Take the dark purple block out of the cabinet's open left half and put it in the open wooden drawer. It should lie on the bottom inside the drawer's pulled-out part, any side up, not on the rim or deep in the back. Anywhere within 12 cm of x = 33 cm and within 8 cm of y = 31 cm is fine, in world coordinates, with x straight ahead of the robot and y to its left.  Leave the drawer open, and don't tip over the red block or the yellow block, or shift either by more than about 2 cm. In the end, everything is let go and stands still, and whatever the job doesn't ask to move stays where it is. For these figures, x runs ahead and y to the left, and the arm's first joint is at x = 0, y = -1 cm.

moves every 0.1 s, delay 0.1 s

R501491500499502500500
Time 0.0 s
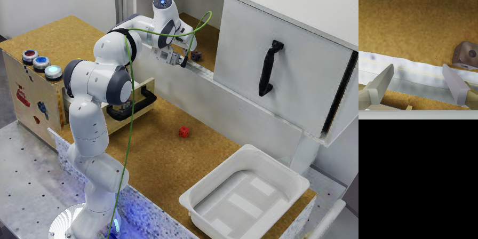C540 R513750662520587545587505452080e450696526

R502482499498504500500
R511472497497508500500
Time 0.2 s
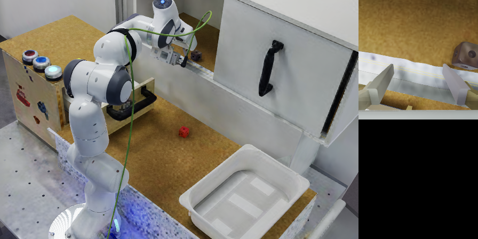C540 R513749662520587545587505451080e450696526

R520465495495511500500
R533474493494513500500
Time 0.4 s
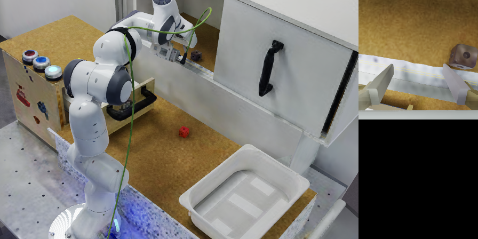C540 R514745662522587544586505449080e451696526

R545485492494514501500
R539496494495511501500
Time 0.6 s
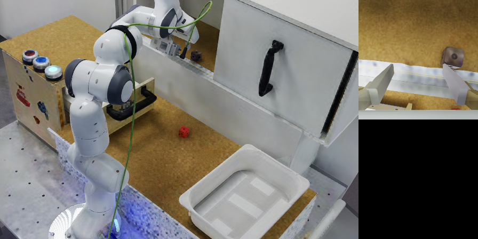C540 R517740661524588541583504444080e452697527

R538509495495510501500
R533516495495510500500
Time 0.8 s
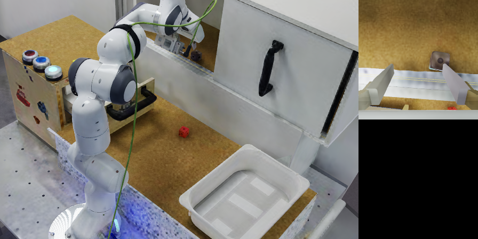C540 R524740660526589539579503439080e454697529

R529518495495510500500
R522519495496508500500
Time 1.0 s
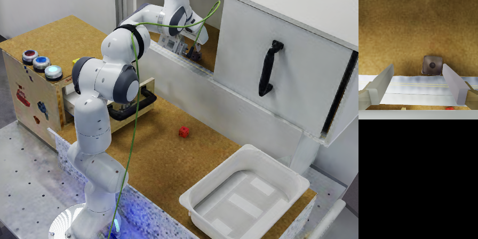C540 R528742659527589536577502436080e456698531

R516517495496507500500
R511515495497506500500
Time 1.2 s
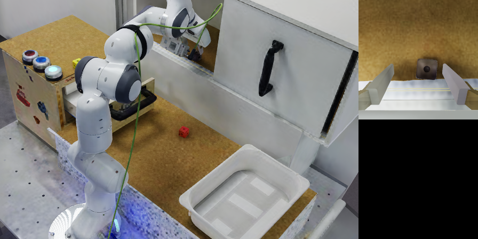C540 R531745659528590534575502434080e457698532

R509512495498505499500
R507510495498504499500
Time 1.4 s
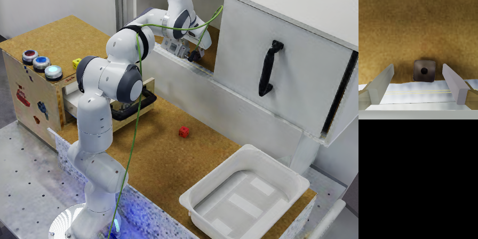C540 R532748659528590532573501432080e458699533

R507510495498503499500
R506511495499503499500
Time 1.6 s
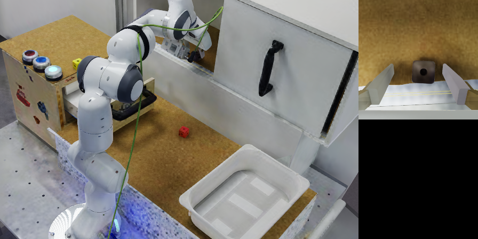C540 R533749659528591531572501431080e459699534

R505511495
R505511495
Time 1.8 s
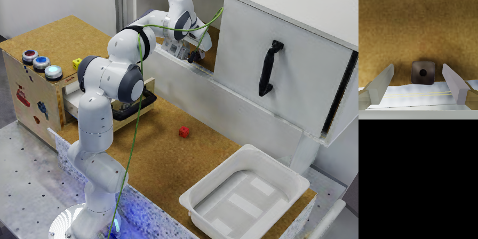C540 R533750659528591531572501431080e459699534

R504509495
R504506495
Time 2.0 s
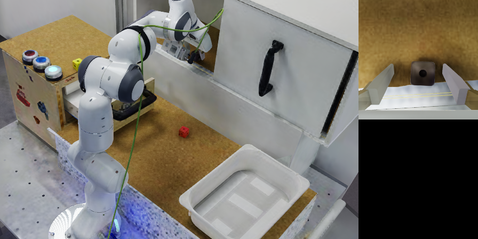C540 R533751659528591530572501430080e459699534

R504504495
R504503495
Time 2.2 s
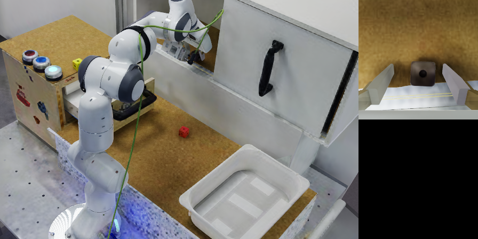C540 R533752659528591530572501430080e459699534

R504503495
R504503495
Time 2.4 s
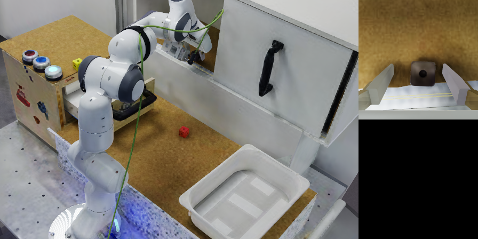C540 R533752659528591530572501430080e459699534

R503503495
R501502496
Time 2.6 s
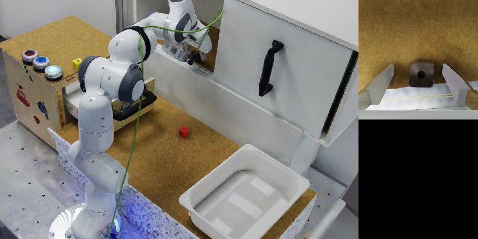C540 R534752659529591530571501430080e459699534

R499500496
R498498497
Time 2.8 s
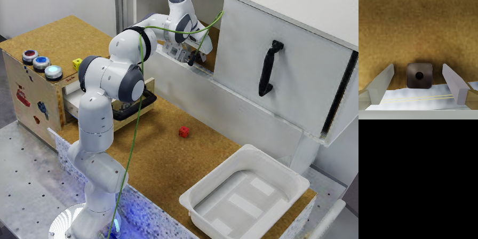C540 R535753659529591530571500429080e459699534

R498497497
R498498498
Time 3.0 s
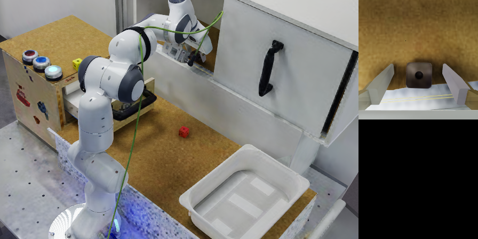C540 R534753658530591530571500429080e459699534

R499499498
hold
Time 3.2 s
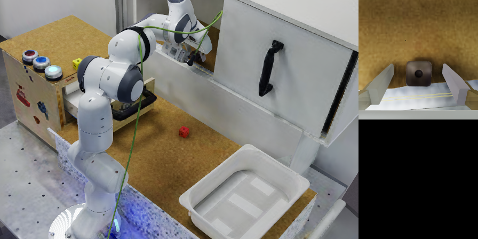C540 R534752658530591530571500429080e459699534

hold
hold
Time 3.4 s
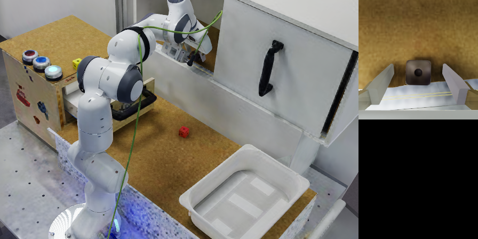C540 R534752658530591530571500429080e459699533

hold
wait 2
R500500502500499500460
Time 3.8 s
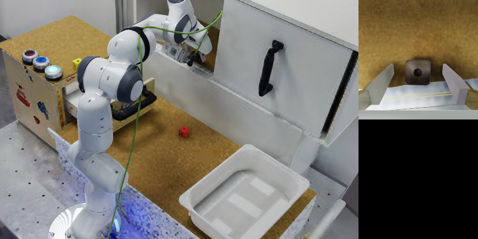C540 R534753658530591530571500429080e459699533

R500500502500499500460
R500500502500499500460
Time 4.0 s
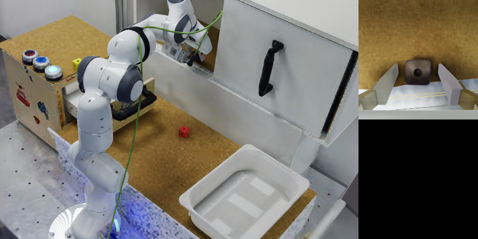C540 R534753658530591530571500429056e459699533

R500500501500499500460
R500500501500499500466
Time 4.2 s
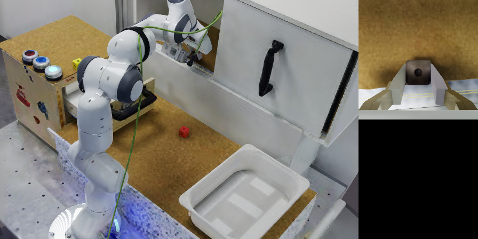C540 R534752658530591530571500429035e459699533

R500500501500499500466
R500500501500499500466
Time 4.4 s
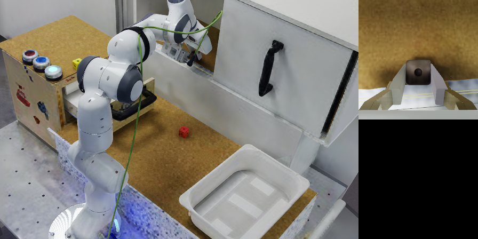C540 R534752658530591530571500429035e459699533

hold
hold
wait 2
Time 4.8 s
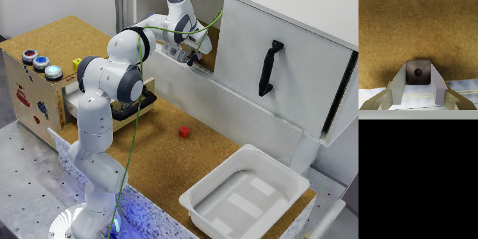C540 R534752658530591530571500430035e459699533

R492491498
R484483495500498500490
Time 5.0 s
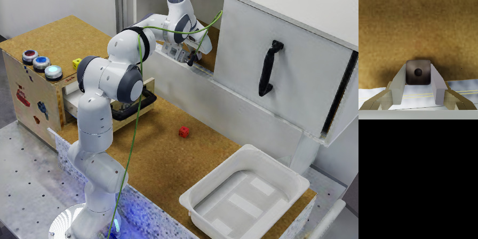C540 R534752658530591530571500430035e458699533

R470480491500495500490
R459481487499492501490
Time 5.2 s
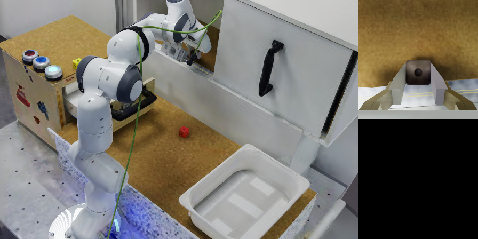C540 R533751658530590531572499431035e458698533

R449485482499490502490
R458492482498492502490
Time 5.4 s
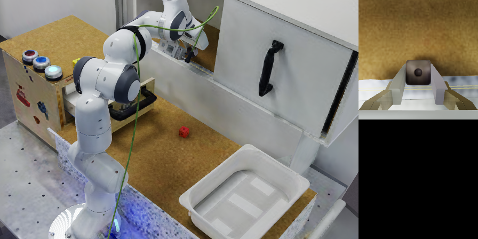C540 R528748658530590533575499434035e455698531

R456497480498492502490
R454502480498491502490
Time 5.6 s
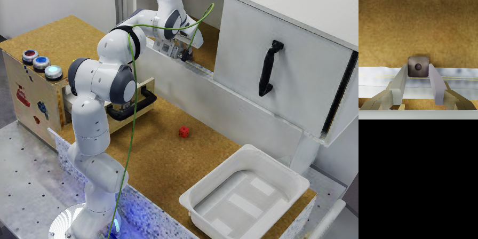C540 R522745657529590534578499438025e452697528

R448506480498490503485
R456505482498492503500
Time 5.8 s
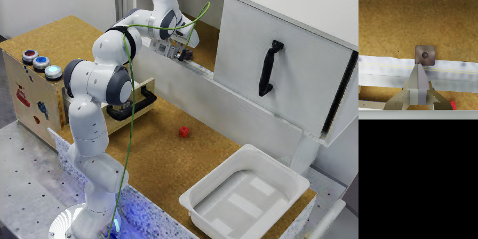C540 R516745655527590535581498442000e450696525

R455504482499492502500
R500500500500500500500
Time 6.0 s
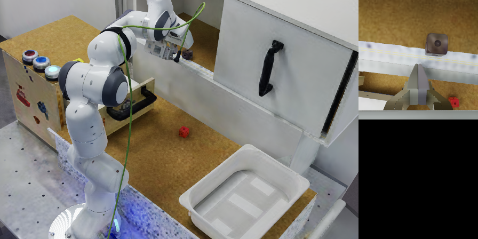C540 R510746654525590535584498445000e447696522

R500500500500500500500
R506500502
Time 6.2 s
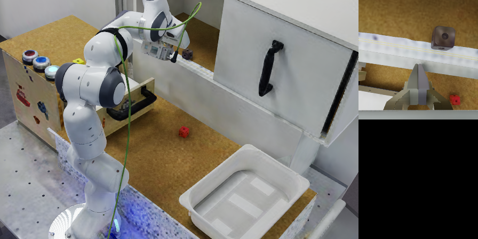C540 R507746653524590535585498447000e445696521

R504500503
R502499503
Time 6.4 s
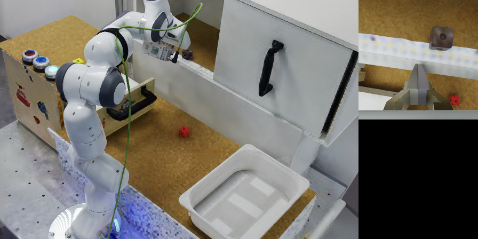C540 R508747653524590535584498446000e446696521

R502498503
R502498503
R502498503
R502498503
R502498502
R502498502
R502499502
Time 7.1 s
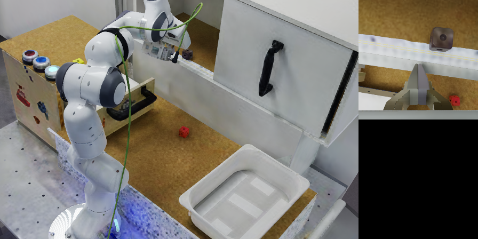C540 R508747653524590535584498446000e446696521

R501499501
hold
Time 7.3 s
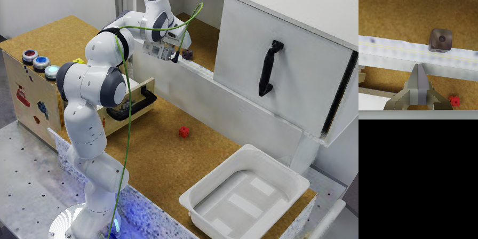C540 R509746654524590535584498446000e446696521

hold
hold
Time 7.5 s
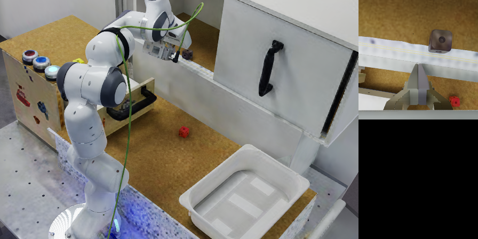C540 R509746654524590535584498446000e446696522

hold
hold
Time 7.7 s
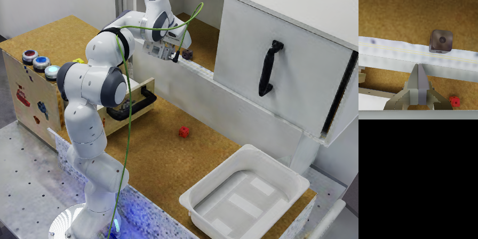C540 R509746654524590535584498446000e446696522

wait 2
R505495501500501500540
R511491503500502501540
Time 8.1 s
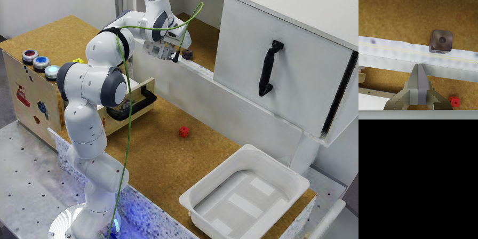C540 R509746654525590535584498446006e446696522

R517487506500502501540
R522487508499502501540
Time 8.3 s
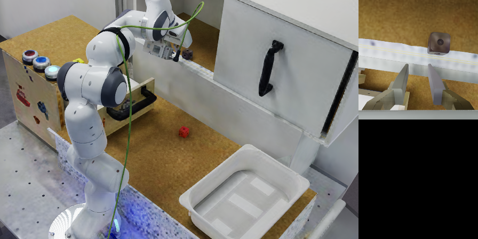C540 R510745654525590536584498446038e447696522

R524488510499502501535
R525489511499502501519
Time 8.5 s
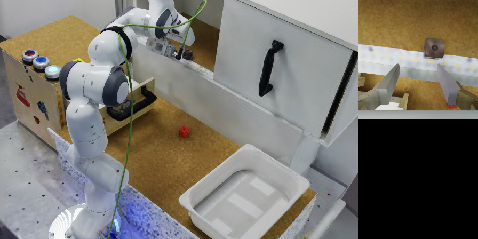C540 R513743655525590536583498445067e448696524

R526495512499502502505
R527499511499502502500
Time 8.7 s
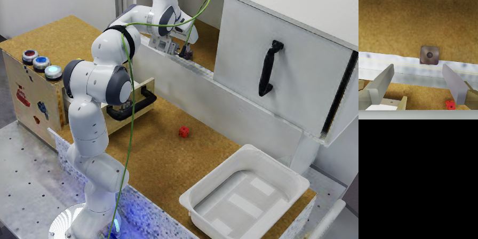C540 R516741657526590536583499444079e451696526

R523509510
R519516508498501501500
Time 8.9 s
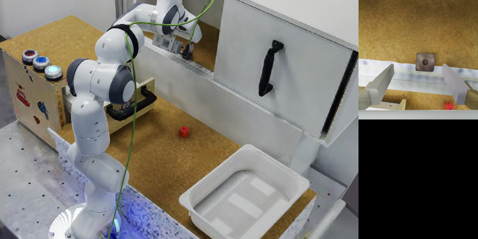C540 R520741658525590536582499443079e453697528

R512515505
R507515503499501501500
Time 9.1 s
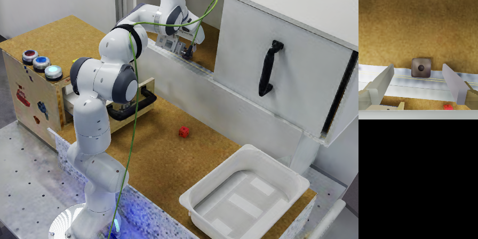C540 R523743659525591534582499442079e455698530

R505513502
R504512502
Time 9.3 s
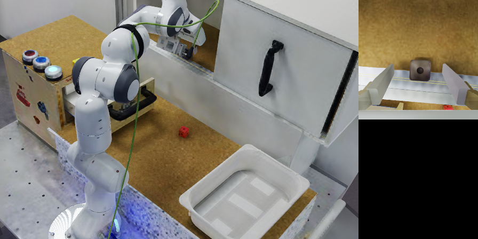C540 R524746660525591533582499442079e456698531

R504511501
R503509500
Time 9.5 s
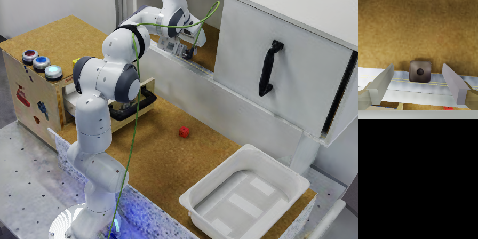C540 R524747660524591533582499442079e456698532

R503509499
R502510498
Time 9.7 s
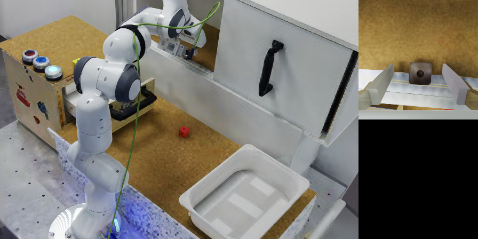C540 R524748661524591533582499442079e457698533

R502512498
R501513498
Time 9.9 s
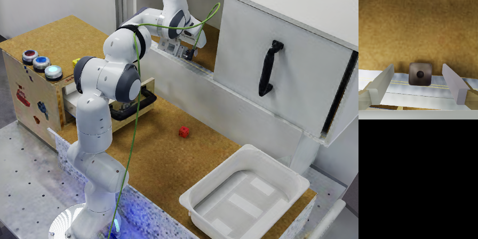C540 R524749661524591533582499442079e457698533

R501511497
R501507497
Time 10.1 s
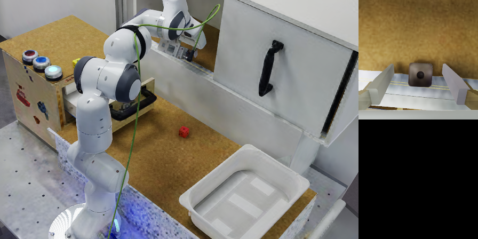C540 R524751661524591533582499442079e457698533

R501505497
R501503497
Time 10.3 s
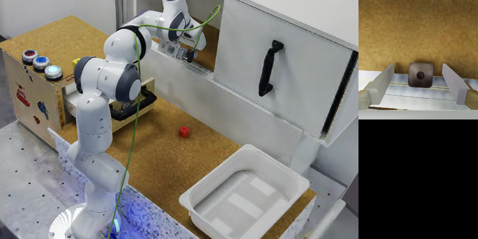C540 R524751661524591533582499442079e457698533

R501503497
R501503497
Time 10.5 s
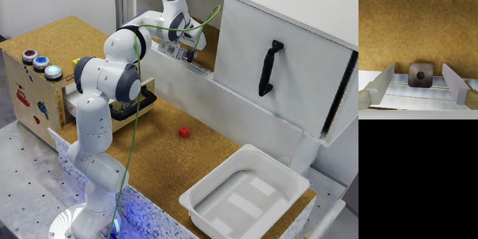C540 R524751661524591533582499442079e457698533

R501503496
R500501496
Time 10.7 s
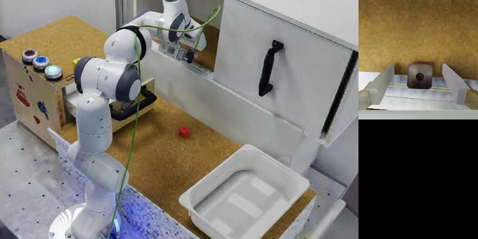C540 R525752661524591533581500442079e457698533

R498499497
R497498497
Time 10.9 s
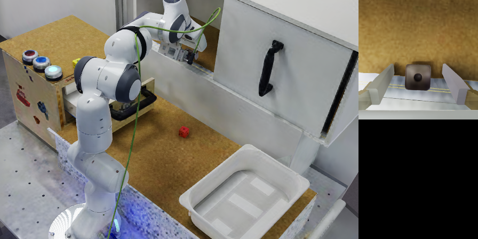C540 R525753661525591534581500442079e457698533

R497497498
R498498499
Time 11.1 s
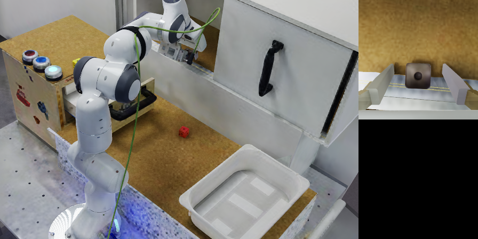C540 R525752660525591534581500442079e456698532

hold
hold
